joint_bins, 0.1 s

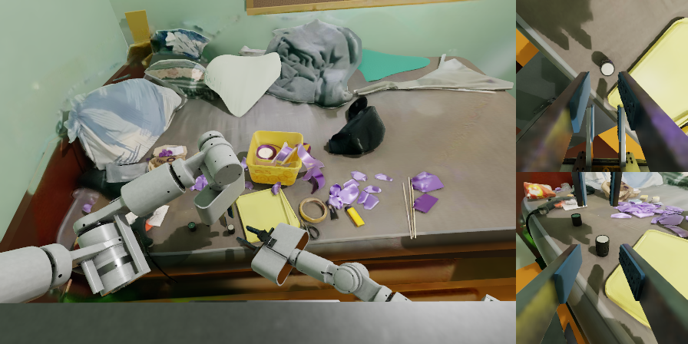R joints -83 84 44 -76 57 14 -51, 401 54 58, 54 76 -37, 82 -58 0, 39. L joints -129 -108 149 -69 -25 103 -118, 436 109 96, 0 1 -100, 82 -57 -1, 28. Torso joints 34. Base. Camera 57 0 765, 65 2 -76, 0 -100 -2

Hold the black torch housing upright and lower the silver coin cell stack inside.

done
